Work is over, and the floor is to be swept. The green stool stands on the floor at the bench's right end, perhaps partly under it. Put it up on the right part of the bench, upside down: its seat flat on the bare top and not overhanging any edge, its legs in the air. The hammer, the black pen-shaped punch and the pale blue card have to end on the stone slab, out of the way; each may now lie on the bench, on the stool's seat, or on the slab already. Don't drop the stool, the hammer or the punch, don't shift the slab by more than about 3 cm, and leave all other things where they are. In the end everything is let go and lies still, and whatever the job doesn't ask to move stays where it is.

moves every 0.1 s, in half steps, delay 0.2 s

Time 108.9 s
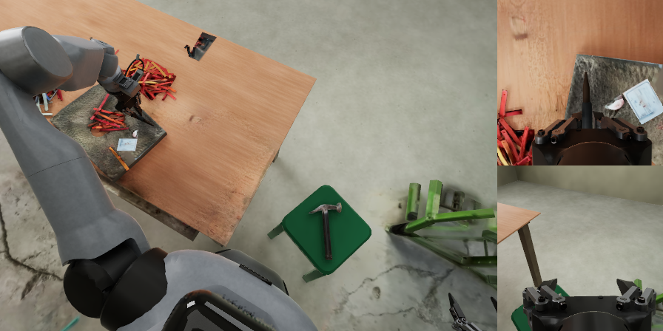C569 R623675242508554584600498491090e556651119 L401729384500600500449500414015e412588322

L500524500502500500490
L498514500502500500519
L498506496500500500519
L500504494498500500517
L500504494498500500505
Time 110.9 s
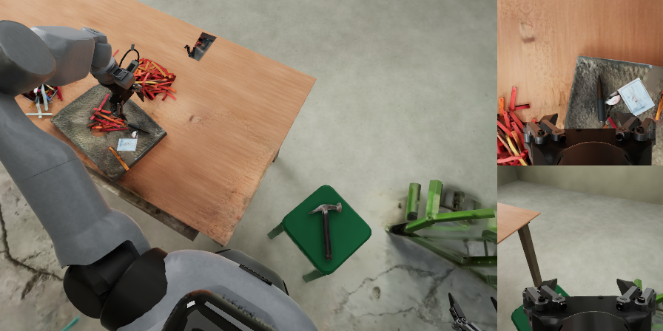C569 R623675242508554584600498491090e556651119 L401718384500600501449501414089e410581317

hold
R502502500e500502500
R508510501502502502500e500506502
R514524503502504504500e502514504
R522538504502508506500e503522508
R529550508504510506500e503530510
R529564512505510508500e505534514
R529580514505510510500e505540516
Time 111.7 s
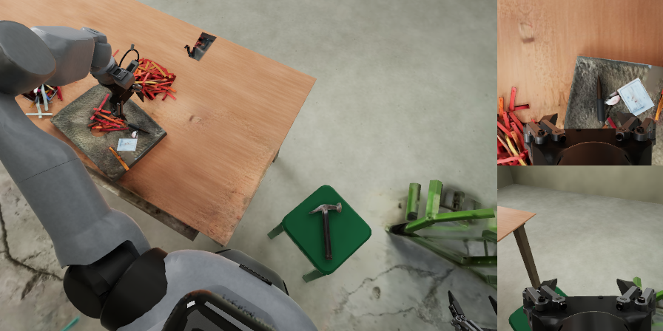C569 R627680243510552585599501488090e556654120 L401718384500600501449501414089e410581317

R527592520505512512500e507544520
R522604525505512512500e508548524
R512616533503510512500e512550527
R503628540501510514500e514552531
R491634549499508514500e518554535
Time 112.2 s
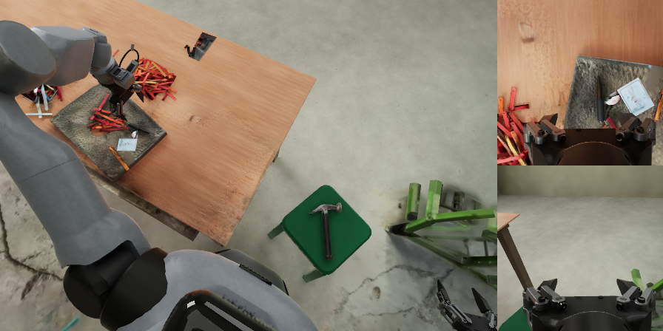C569 R634702248514550585597509478090e558664125 L401718384500600501449500414089e410581317

R480640556497504512500e519554539
R466642564495502512500e521554545
R453644567495500510500e521552547
R441642572493496509500e523548548
R429640571490494507500e526546550
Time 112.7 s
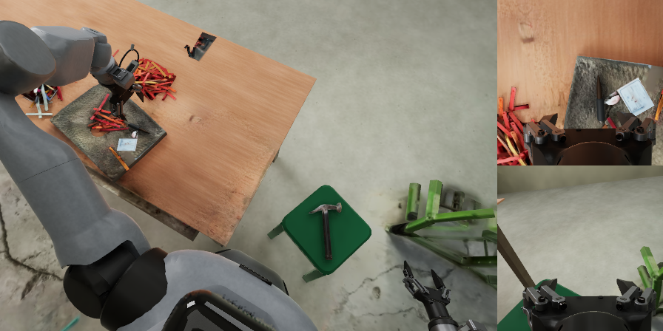C569 R630736262514553583595518473090e563678134 L401718383500600501449500414089e410581317

R423628574490492503500e526542552
R415622570490490501500e526540554
R412612566490488499500e526536554
R412606558490486497500e526532554
R417594552490486495500e526528554
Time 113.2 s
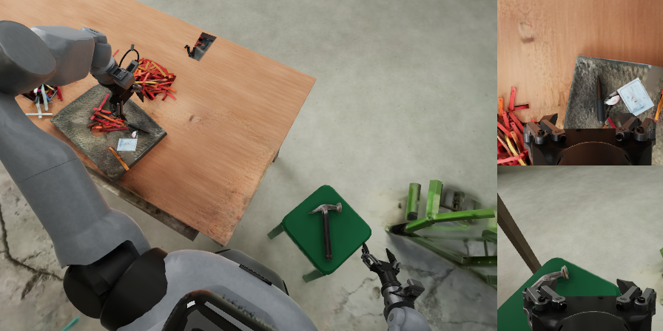C569 R612769280508560579596518477090e569688147 L401718383500600501449500414089e410581317

R423584545489486493500e526522552
R429572539491484491500e525520548
R436564533493484488500e523516544
R446556526493486488500e521512543
R453548519495488490500e519510537
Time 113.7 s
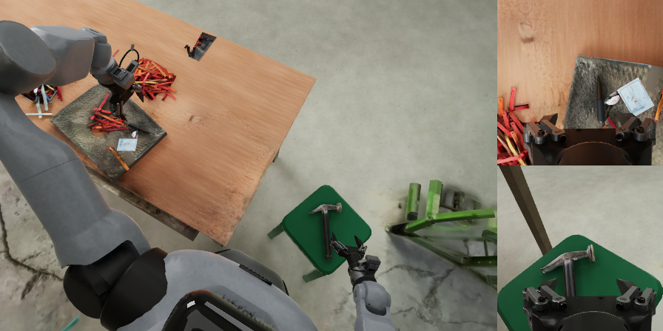C569 R593790292503566575599510488090e576694160 L401718383500600501449500414089e410581317

R465538514497488490500e514508531
R473532510495490492500e512506525
R480520507498494494500e509504519
R488512505e505502512
R496508500e502502506
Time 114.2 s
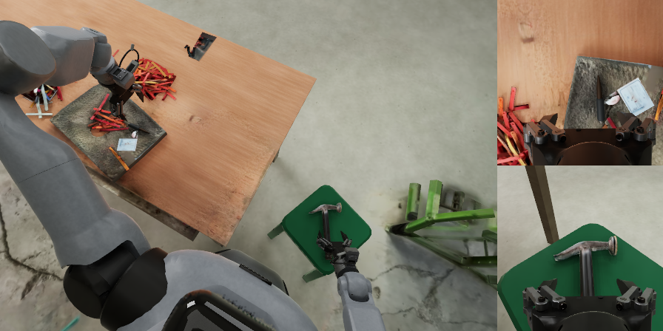C569 R584800296501569572600501497090e580696168 L401718383500600501449500414089e410581317

hold
hold
hold
hold
R501506510500498500470
R501514520500498500470
